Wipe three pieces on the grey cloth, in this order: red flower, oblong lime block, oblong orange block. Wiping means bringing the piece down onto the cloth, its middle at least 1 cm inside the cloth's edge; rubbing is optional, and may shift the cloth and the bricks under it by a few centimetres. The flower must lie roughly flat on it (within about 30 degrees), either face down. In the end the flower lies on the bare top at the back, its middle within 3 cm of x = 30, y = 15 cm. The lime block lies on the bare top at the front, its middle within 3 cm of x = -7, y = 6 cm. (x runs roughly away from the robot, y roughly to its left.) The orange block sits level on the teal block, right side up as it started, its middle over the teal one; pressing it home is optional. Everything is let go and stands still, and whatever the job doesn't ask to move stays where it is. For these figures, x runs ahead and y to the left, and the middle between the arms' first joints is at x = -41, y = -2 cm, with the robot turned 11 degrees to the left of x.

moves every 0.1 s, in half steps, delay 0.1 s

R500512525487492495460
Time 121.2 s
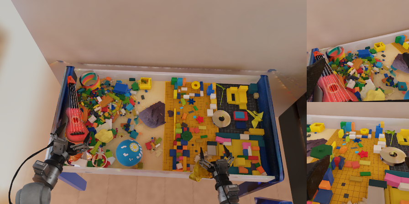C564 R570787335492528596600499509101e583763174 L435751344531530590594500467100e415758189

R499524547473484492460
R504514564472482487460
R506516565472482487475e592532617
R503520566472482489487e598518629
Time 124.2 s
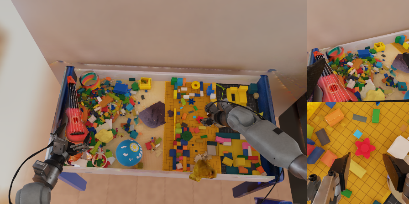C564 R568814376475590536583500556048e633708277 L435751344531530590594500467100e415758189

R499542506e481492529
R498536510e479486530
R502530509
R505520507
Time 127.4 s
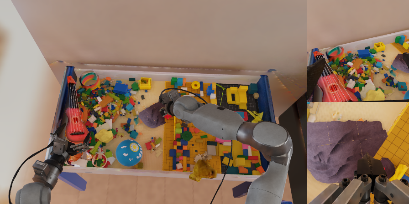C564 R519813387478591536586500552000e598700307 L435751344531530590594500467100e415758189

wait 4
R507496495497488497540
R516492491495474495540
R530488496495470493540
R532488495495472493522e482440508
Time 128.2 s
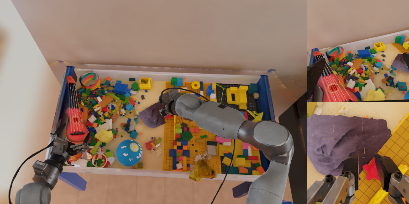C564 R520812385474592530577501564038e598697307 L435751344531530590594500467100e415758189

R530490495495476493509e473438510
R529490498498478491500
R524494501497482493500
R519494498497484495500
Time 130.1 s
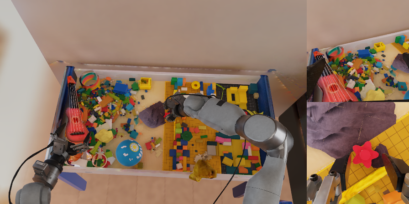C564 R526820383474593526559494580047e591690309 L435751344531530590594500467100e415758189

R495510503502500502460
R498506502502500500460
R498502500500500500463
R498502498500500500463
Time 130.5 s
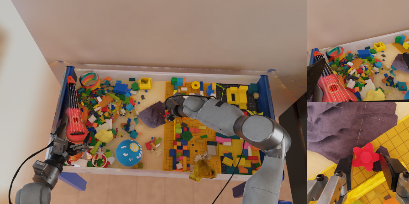C564 R526821384474593527559494580038e591691310 L435751344531530590594500467100e415758189

R498502498500500500463
R496482499498502500490
R494460499
R470458514496512501490
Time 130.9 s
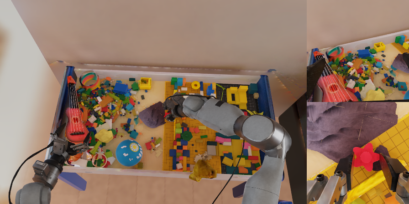C564 R525817384475593526562495579038e589690310 L435751344531530590594500467100e415758189

R456470523494520501490
R450482521496518501490
R467490517498512502490
R478504514496510499490
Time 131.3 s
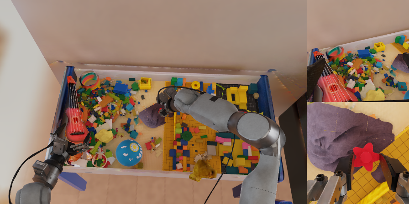C564 R517814387477594525570498572038e585690312 L435751344531530590594500467100e415758189

R483514511496510499490
R484516509498510500490
R490514508498508500490e472504506
R488510506498506500490e472500506
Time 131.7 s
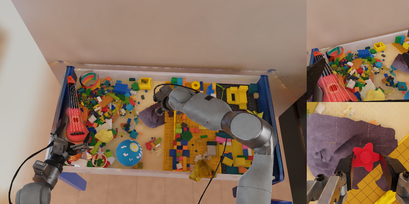C564 R514816388479595524574500568038e581693313 L435751344531530590594500467100e415758189

R492508508498506500490
R493506511498508500490
R492510506498508500490
R493506505
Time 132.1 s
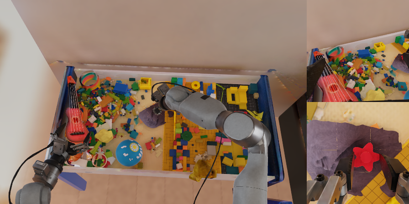C564 R512818389480595524577500564038e577694313 L435751344531530590594500467100e415758189

R498504502
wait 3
R500504500
R500508502
R500510502
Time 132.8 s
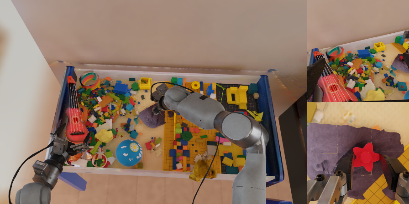C564 R512819390480595524577500563038e576695314 L435751344531530590594500467100e415758189

R500512502
R500512500
R500512500
R502512500
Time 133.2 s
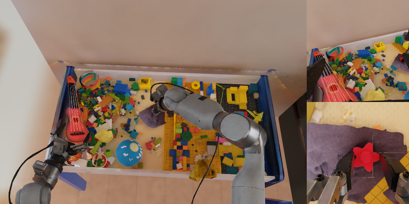C564 R512821390480595524577500563038e576696314 L435751344531530590594500467100e415758189

R502512500
R502514500
R500500500
R500500500
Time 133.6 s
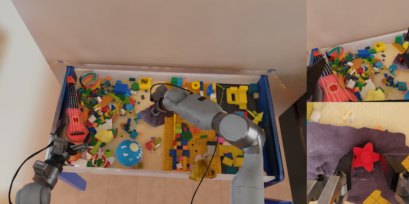C564 R511822390480595524577500563038e575697314 L435751344531530590594500467100e415758189

hold
hold
R502502502
R501500504
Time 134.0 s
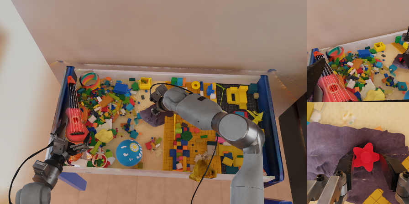C564 R511821390480595524577500564038e575697314 L435751344531530590594500467100e415758189

R503480505
R504462501
R500452525503508503490
R498454547505516503490
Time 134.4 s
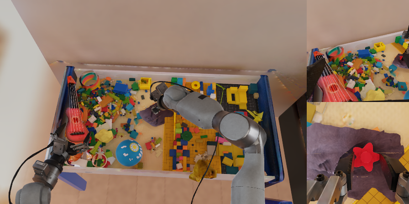C564 R512816393480595525580500561038e574695314 L435751344531530590594500467100e415758189

R500468564505526503490
R500478572507530504490
R500492545505518503490
R502496535503516503490
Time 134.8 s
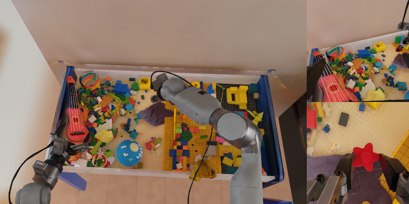C564 R512812404483593532588500547038e572697314 L435751344531530590594500467100e415758189

R501496539503518503490
R499494541506518501490
R501496531504514501490
R499504524503512503490
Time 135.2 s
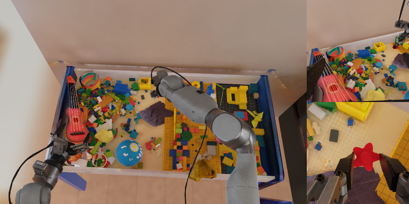C564 R512811410486592535592500538038e569700314 L435751344531530590594500467100e415758189

R501508521503512503490
R501512515502510500490
R499508514502510500490
R499508514502510502490
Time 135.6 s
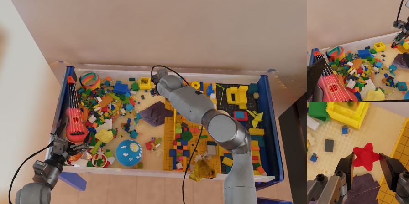C564 R512813413488592538595500531038e566703314 L435751344531530590594500467100e415758189

R501508515503510503490
R501508513504508501490
R499504506
hold
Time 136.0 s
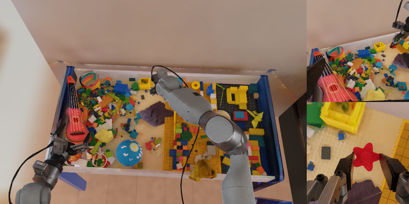C564 R512815415489591540596500527038e565706314 L435751344531530590594500467100e415758189

hold
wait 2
R504520499
R507542495498500500490
R506546493
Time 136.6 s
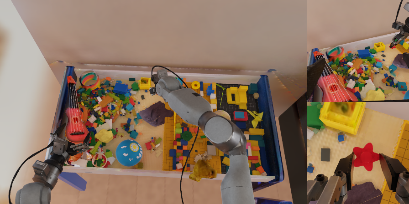C564 R513819415490591540596499527038e565709314 L435751344531530590594500467100e415758189

R499532494
R496512499500500502514
R498504500500500502508
R498502498500500500507
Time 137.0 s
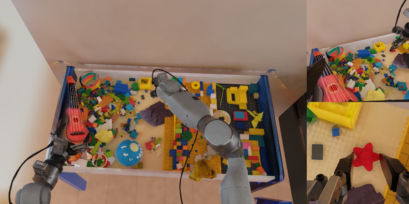C564 R512822415489591539596501526045e565713313 L435751344531530590594500467100e415758189

hold
hold
hold
R502476498
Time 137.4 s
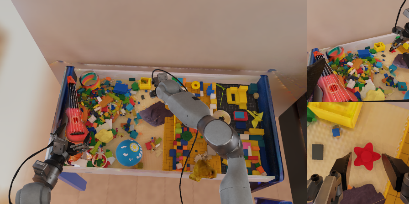C564 R513822414489591539596500526045e567711313 L435751344531530590594500467100e415758189

R507450497498500500500
R538432486494502499485
R564430473490502498485
R573450467490502498489
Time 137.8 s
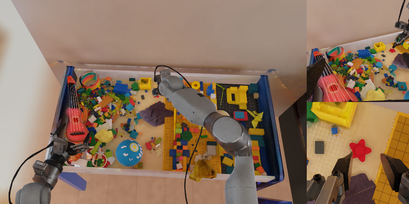C564 R521812411491593535597500524034e574706313 L435751344531530590594500467100e415758189

R562466469494502499500
R557480466494500499500
R561484467492500498500
R558486472492502498500
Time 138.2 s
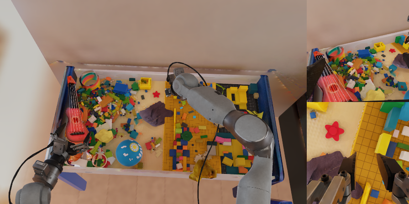C564 R534807405492595531597501523031e586698311 L435751344531530590594500467100e415758189

R550488477
R541490481497500497500
R524494487e502468498
R518500492
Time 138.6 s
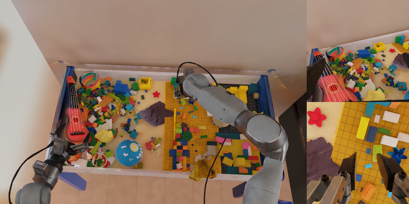C564 R542806401493596528598501522031e592694309 L435751344531530590594500467100e415758189

R522504495498500498500
R524508493
R520506494496500499500e491482502
R518506494e487478503
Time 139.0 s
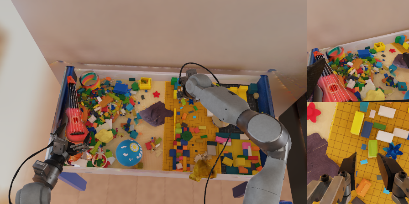C564 R545807399492596526598502522031e592691309 L435751344531530590594500467100e415758189

R520502501
R518500500498502498500
R515504495
R511502498e489482502
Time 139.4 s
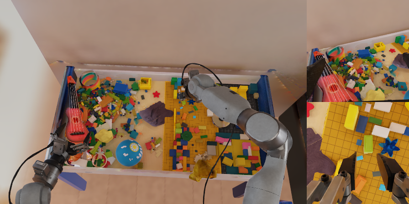C564 R547808399493597525598501521031e591689309 L435751344531530590594500467100e415758189

R508500500e487482503
R506496501
R502496502
hold
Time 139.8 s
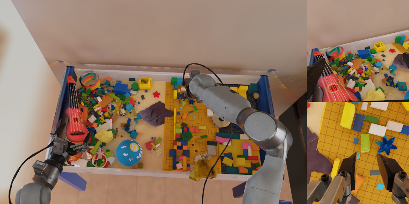C564 R548808399494597525598501521031e588688310 L435751344531530590594500467100e415758189

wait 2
R498528510496500499500
R496558516490498498500
R502554511490500498500
R519538515497500493500
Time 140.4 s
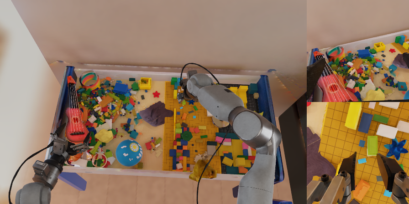C564 R545816400493598520597503522031e582691312 L435751344531530590594500467100e415758189

R519534517
R507534506
R500528498e472516504
R504512501498500500469e479504503
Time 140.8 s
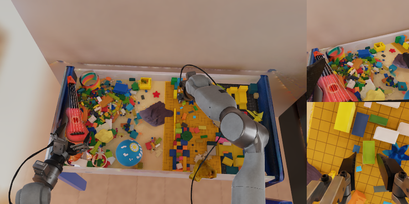C564 R547821402494598520598502522026e575695314 L435751344531530590594500467100e415758189

R508504502498500498469
R507500504500500500478
R502504498500500500485
R502504498498500500485
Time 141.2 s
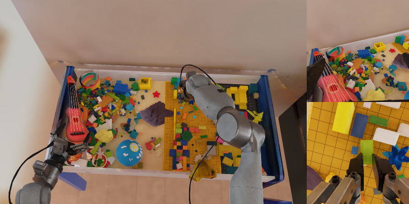C564 R547821402494598520598501522016e573695314 L435751344531530590594500467100e415758189

R502502498498500500485
R500480498502500498490e519486496
R495460497e536470494
R456454488505504505490
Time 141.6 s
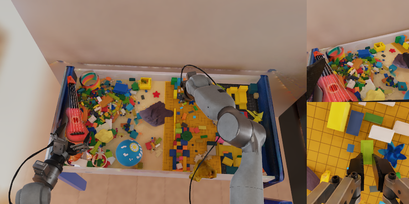C564 R548817402496598521598500520015e576692313 L435751344531530590594500467100e415758189

R434464477509504504490
R430478466509504504490e528476492
R432488464508504502490e534496493
R424492464509506506490
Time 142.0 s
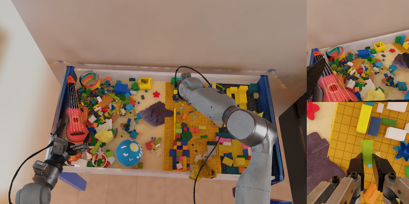C564 R536811399496595530599499516015e580687312 L435751344531530590594500467100e415758189

R415498458507504506490
R425502458507504504490e513522499
R431502468510504502490e518538500
R434510464505504505490
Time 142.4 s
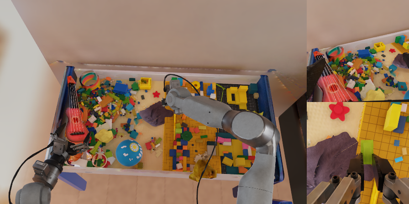C564 R525810394497593537599499512015e583689312 L435751344531530590594500467100e415758189

R446512467503502505490
R464518477503502503490e504538499
R476528480502502500490e511550498
R478532481
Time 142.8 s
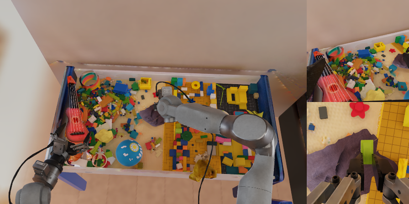C564 R517812391496591541599499510015e584695312 L435751344531530590594500467100e415758189

R481526485502502502490
R486520491
R489522485e502530498
R487520487500500500490e505532497
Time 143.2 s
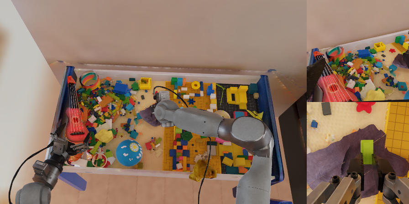C564 R514814390496590543600500510015e584700312 L435751344531530590594500467100e415758189

R487522485
R487520487500500502490
R492514492
R496512491
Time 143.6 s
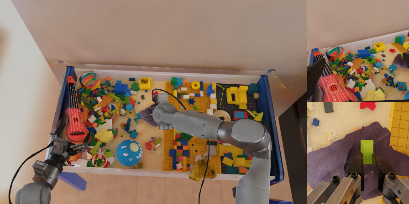C564 R513816389496590544600500509015e584704312 L435751344531530590594500467100e415758189

R498510491
R498510491
R497510493
R497508493
R497506493
R500504498
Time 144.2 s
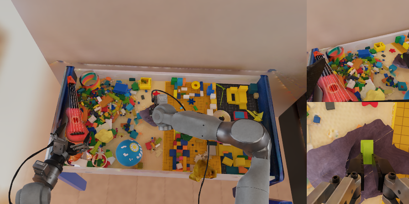C564 R513817388496590544600500509015e584704312 L435751344531530590594500467100e415758189

hold
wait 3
R500504500
R500508498
R500512498
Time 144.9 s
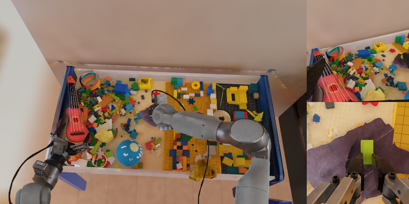C564 R513818388495590543600501509015e584705312 L435751344531530590594500467100e415758189

R500512498
R500512500e507528495
R500512500e508532494
R500514498
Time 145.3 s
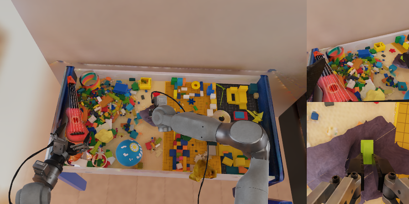C564 R512820388496590544600500509015e584707311 L435751344531530590594500467100e415758189

R500510500
R502510500
R500512500
R500512500e503526495
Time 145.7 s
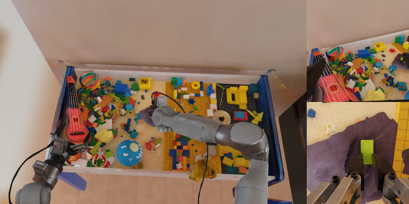C564 R512822388495590544600501509015e585710311 L435751344531530590594500467100e415758189

R500500500
R500500500500500500490
hold
hold
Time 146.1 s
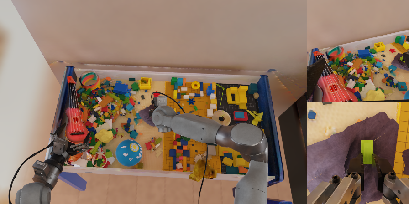C564 R512822389496590544600500509015e585712310 L435751344531530590594500467100e415758189

R501502496
R502502492
R499482494
R501462496
R498456471498500500490
R498462446498502502490
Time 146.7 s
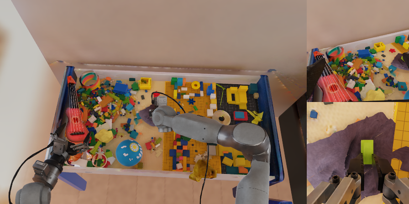C564 R513816384497590543600500508015e588710310 L435751344531530590594500467100e415758189

R492476437496502501490e536508488
R493486433496502501490e532520485
R488492426493502503490
R492498418493502503490
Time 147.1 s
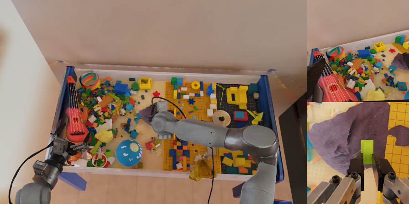C564 R513814373498591541600500506015e593710308 L435751344531530590594500467100e415758189

R492496445
R494498443496502501490
R499496434494504501490
R495498421492502500490e520524486
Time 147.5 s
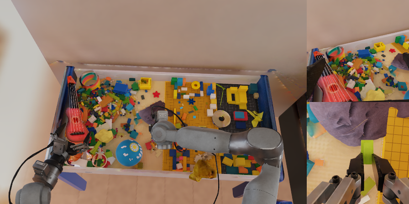C564 R513814361498593538600500504015e596712306 L435751344531530590594500467100e415758189

R494498443e515524489
R491498442495502503490
R496496436496504501490
R497498423494504501490
